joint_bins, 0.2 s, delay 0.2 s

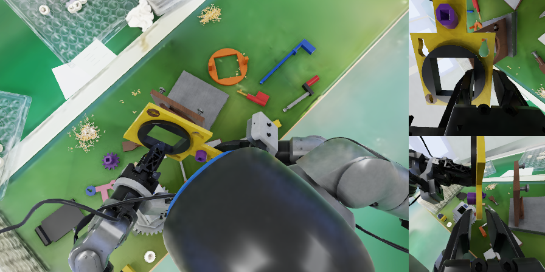R joints 48 -27 9 -54 32 11 25, 129 -59 178, 69 68 -25, 56 -72 -41, 21. L joints -19 51 -11 -33 46 -44 -38, 214 19 180, 33 -79 -51, 16 58 -80, 28. Camera 91 14 765, 14 -13 -98, -69 -72 0

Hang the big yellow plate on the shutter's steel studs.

120 128 133 129 128 131 121 61 128 128 128 128 128 128 128 0
